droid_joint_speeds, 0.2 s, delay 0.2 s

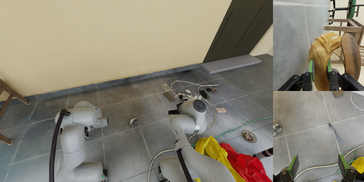R joints -3 -63 -7 -160 -4 124 -7, 347 -360 399, 46 -1 -89, 2 -100 2, 88. L joints 1 32 2 -134 83 102 104, 406 573 86, -11 97 -20, -5 20 98, 30. Camera -123 -32 1154, 70 -3 -72, -5 -100 -1

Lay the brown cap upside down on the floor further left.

[0.00, 0.00, 0.00, 0.00, 0.00, 0.00, 0.00, 0.00, -0.01, 0.02, 0.00, -0.01, 0.02, -0.02, -0.03, 1.00]
